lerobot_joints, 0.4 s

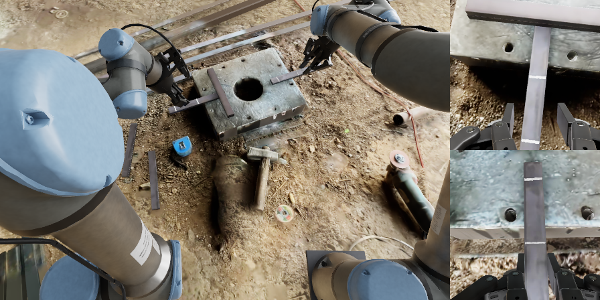R joints -88 -138 -71 -73 118 -113, 713 -278 92, -19 46 -87, 92 38 0, 25. L joints -80 -107 -122 -32 68 67, 549 160 129, 20 -35 -92, -87 -50 0, 45. Camera 56 11 831, 40 0 -92, 2 -100 1
{"right_j1.pos": -87.6, "right_j2.pos": -137.8, "right_j3.pos": -70.8, "right_j4.pos": -72.5, "right_j5.pos": 117.9, "right_j6.pos": -113.4, "right_grip.pos": 28, "left_j1.pos": -80.2, "left_j2.pos": -106.9, "left_j3.pos": -121.9, "left_j4.pos": -32.3, "left_j5.pos": 67.8, "left_j6.pos": 67.3, "left_grip.pos": 52}

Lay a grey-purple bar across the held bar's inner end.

{"right_j1.pos": -87.6, "right_j2.pos": -138.2, "right_j3.pos": -71.1, "right_j4.pos": -72.0, "right_j5.pos": 118.0, "right_j6.pos": -113.4, "right_grip.pos": 0, "left_j1.pos": -80.2, "left_j2.pos": -106.9, "left_j3.pos": -121.9, "left_j4.pos": -32.3, "left_j5.pos": 67.8, "left_j6.pos": 67.3, "left_grip.pos": 52}
